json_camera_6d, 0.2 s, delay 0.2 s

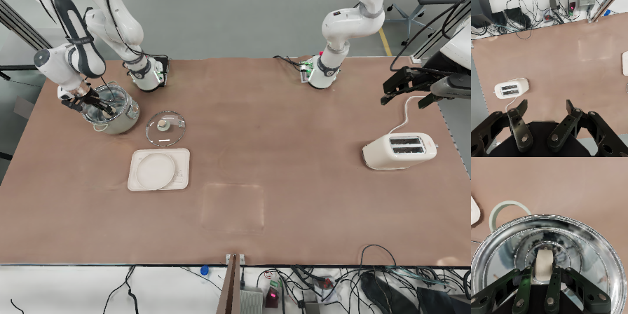R -685 -244 1000, 5 33 94, -92 -36 17, 33. L 429 -138 484, 3 36 93, -99 -11 8, 84. Camera 935, -2 -34 -94
{"right": {"position": [-0.685, -0.244, 1.000], "rotation": [-0.399, 0.872, -0.283, -0.916, -0.363, 0.172], "gripper": 0.033}, "left": {"position": [0.429, -0.138, 0.484], "rotation": [-0.129, 0.925, -0.357, -0.991, -0.109, 0.076], "gripper": 0.084}}

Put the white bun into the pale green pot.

{"right": {"position": [-0.690, -0.236, 1.017], "rotation": [-0.414, 0.860, -0.299, -0.910, -0.382, 0.160], "gripper": 0.033}, "left": {"position": [0.429, -0.138, 0.484], "rotation": [-0.129, 0.925, -0.357, -0.991, -0.109, 0.076], "gripper": 0.084}}
